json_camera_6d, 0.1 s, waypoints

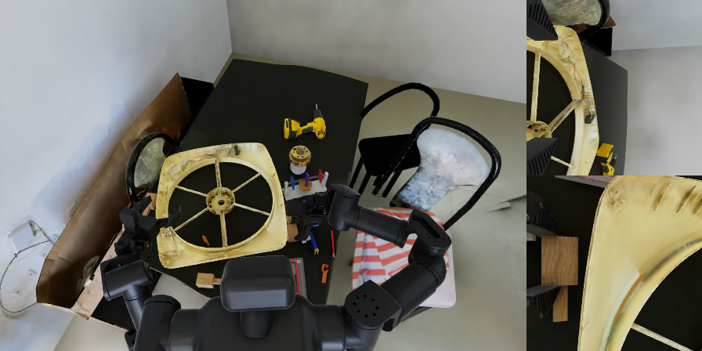R 133 224 1234, -32 58 75, -15 -81 57, 60. L -357 84 1123, 25 -61 75, 97 18 -17, 108. Camera 1185, -2 -57 -82
{"right": {"position": [0.133, 0.224, 1.234], "rotation": [-0.938, -0.069, -0.341, -0.147, -0.811, 0.566], "gripper": 0.060}, "left": {"position": [-0.357, 0.084, 1.123], "rotation": [0.031, -0.769, -0.639, 0.968, 0.183, -0.174], "gripper": 0.108}}

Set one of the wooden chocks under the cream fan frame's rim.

{"right": {"position": [0.139, 0.215, 1.232], "rotation": [-0.948, -0.196, -0.250, 0.018, -0.819, 0.573], "gripper": 0.019}, "left": {"position": [-0.357, 0.084, 1.123], "rotation": [0.031, -0.769, -0.639, 0.968, 0.183, -0.174], "gripper": 0.108}}
